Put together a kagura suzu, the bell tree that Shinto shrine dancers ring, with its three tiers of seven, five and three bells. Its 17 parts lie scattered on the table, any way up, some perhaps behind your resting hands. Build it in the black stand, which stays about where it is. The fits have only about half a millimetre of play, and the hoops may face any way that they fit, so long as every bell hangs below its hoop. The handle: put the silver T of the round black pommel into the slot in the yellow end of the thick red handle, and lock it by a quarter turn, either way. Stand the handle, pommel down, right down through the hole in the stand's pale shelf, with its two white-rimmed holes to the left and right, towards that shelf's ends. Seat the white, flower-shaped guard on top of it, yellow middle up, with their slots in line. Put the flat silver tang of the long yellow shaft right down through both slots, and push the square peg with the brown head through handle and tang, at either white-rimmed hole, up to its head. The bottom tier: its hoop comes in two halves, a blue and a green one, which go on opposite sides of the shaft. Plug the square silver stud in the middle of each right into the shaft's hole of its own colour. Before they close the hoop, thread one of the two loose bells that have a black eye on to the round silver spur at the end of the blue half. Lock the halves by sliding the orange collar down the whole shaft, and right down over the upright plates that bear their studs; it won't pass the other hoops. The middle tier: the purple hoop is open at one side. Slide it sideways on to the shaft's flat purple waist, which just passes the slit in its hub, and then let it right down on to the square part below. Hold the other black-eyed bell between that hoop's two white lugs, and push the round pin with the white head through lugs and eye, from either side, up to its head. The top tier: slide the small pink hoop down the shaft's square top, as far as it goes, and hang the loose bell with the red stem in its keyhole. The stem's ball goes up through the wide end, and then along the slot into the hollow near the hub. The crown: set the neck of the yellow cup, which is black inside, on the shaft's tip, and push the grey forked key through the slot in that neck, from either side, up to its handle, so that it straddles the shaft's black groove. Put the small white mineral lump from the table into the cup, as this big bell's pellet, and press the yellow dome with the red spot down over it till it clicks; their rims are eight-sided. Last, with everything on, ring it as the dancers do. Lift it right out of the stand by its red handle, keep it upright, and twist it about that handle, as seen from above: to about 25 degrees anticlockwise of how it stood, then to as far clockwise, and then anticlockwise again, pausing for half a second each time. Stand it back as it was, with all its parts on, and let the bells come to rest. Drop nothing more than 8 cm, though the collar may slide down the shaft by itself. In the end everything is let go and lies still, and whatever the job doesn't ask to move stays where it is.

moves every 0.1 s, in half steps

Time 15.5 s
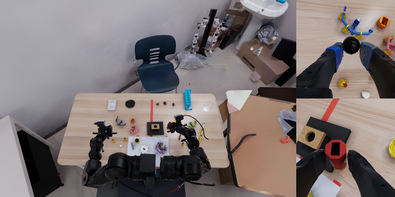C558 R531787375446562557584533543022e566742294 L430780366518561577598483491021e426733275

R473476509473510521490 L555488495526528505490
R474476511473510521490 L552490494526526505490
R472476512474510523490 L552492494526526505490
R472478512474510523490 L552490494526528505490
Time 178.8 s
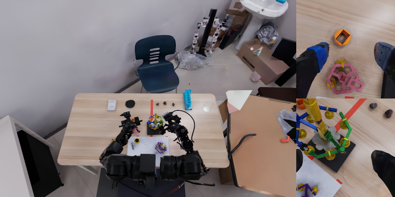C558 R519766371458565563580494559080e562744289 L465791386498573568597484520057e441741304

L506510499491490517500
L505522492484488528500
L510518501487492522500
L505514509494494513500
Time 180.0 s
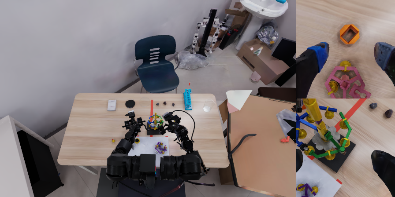C558 R519766371458565563580494559080e562744289 L466799387480576561596502528057e454743307

hold
L497506495
L499504498
hold
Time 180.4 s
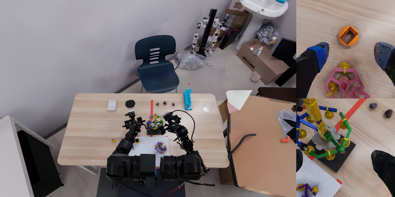C558 R519766371458565563580494559080e562744289 L466800387480576561596502529057e455744307

hold
hold
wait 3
L499502503
L499502503499498498500
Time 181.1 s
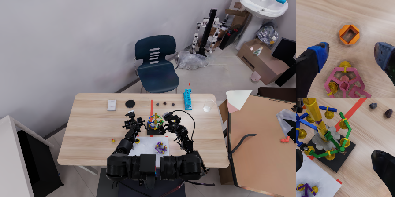C558 R519766371458565563580494559080e562744289 L466801386480577560596502529057e455744307

L499510505
L497514511502496499500
L495522515e530496515
L495524515500496500500e530494519
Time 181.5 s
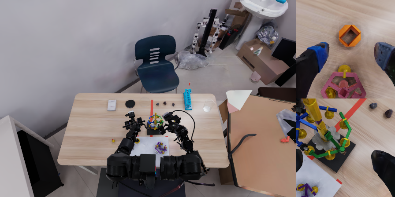C558 R519766371458565563580494559080e562744289 L465804388480578560595501530057e458744309

L496522512
L495508510
L496506509
L498508513
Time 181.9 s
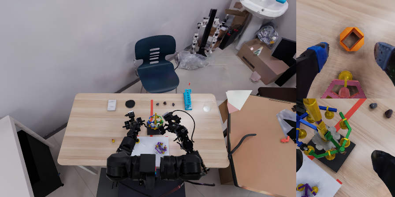C558 R519766371458565563580494559080e562744289 L464808389479578559595502531057e461742312

L497508514
L496508512
L496508512
L499506510
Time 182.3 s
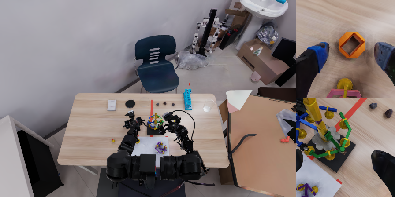C558 R519766371458565563580494559080e562744289 L464809391479578559595502531057e463740315

L497502507500498500460
L498498504500498500460
L500496504503500501460
L500496504503500501470
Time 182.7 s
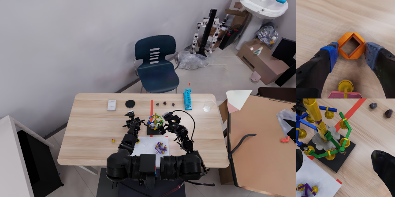C558 R519766371458565563580494559080e562744289 L464810391478578559595502532032e464739317

L500496504503500501469
L501498502502500499469
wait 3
L498480501501500502490
L496464500
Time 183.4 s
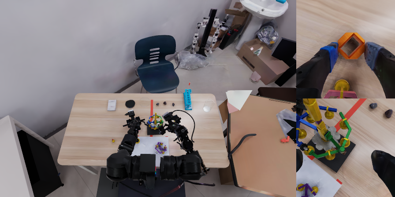C558 R519766371458565563580494559080e562744289 L464807392479578560595501532032e463740315

L496456500
L496458498
L500466493498502501490
L497476488499504503490
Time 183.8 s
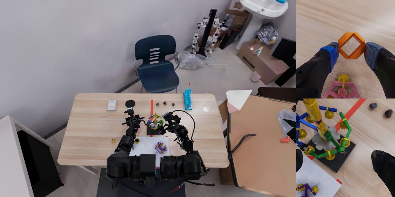C558 R519766371458565563580494559080e562744289 L464799392479577560595501532032e457742311

L492480460498512501490
L490478436497518499490
L488476430497518499490
L496478442500516500490e470512434
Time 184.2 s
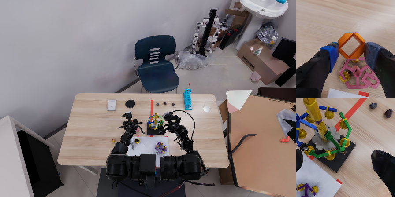C558 R519766371458565563580494559080e562744289 L462796382485579560597501523032e449744302

L497482453500516500490e484510442
L497492464499510498490
L497494479
L491492466500508500490
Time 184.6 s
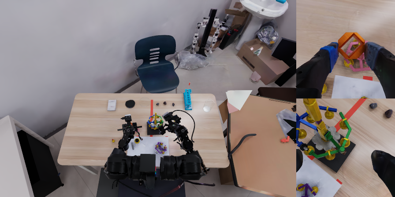C558 R519766371458565563580494559080e562744289 L462793375491578562599501514032e445745292

L489492443497516499490
L486496427496520500490
L491496424497522499490e470484427
L490498422497522499490e472478426
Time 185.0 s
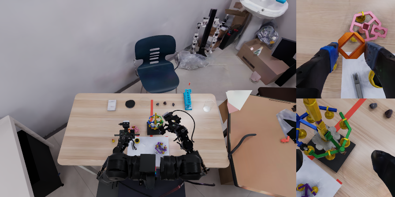C558 R519766371458565563580494559080e562744289 L460792361500579561600500500032e438743281

L492500449498514501490
L490504452501514502490
L493508441502518499490
L488518421496520500490
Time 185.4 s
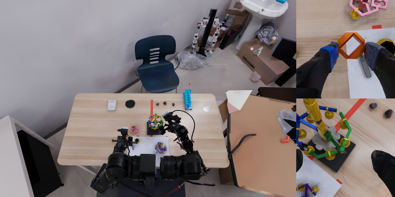C558 R519766371458565563580494559080e562744289 L458793350507579561599500489032e434738271

L492512449496514500490
L496504477498506501490
L498500489
L497502488500504500490
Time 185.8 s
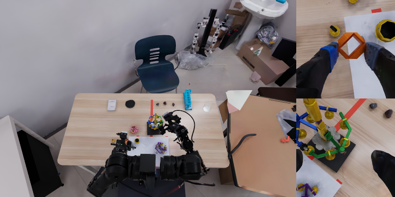C558 R519766371458565563580494559080e562744289 L457795344510580560599500484032e431734267

L492514460498512501490
L487522440498518501490
L486532427494518501490
L491530442494514501490
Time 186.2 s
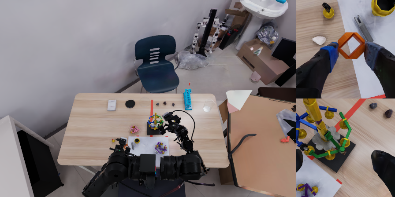C558 R519766371458565563580494559080e562744289 L457798335517579558596499474032e428730262

L491530454496510500490
L496532474498506501490
L497536488
L500524496
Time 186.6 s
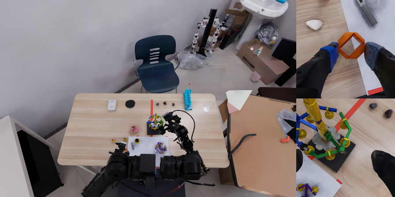C558 R519766371458565563580494559080e562744289 L455803330518580557596499471032e429729261

L501518502
L500520500
L501522497
L500518500
